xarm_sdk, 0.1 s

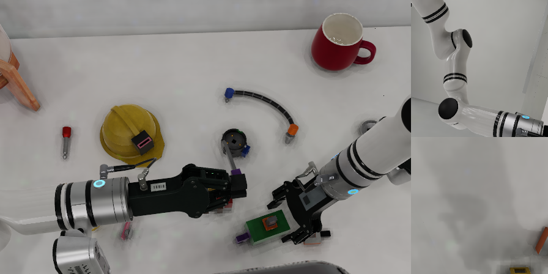R 278 -131 38, -10 43 -90, -97 -23 0, 53. L 279 -43 237, 1 -100 1, -24 -1 -97, 12. Camera 98 21 775, 43 -5 -90, -12 -99 0
right.set_servo_cartesian([277.9, -131.2, 37.8, -180.0, 25.9, -76.9])
right.set_gripper_position(728)
left.set_servo_cartesian([278.6, -42.5, 236.7, -89.7, -14.2, -179.5])
left.set_gripper_position(159)

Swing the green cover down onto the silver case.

right.set_servo_cartesian([277.5, -128.4, 30.8, -179.9, 26.1, -77.0])
right.set_gripper_position(736)
left.set_servo_cartesian([278.5, -42.6, 236.4, -89.7, -14.1, -179.5])
left.set_gripper_position(5)
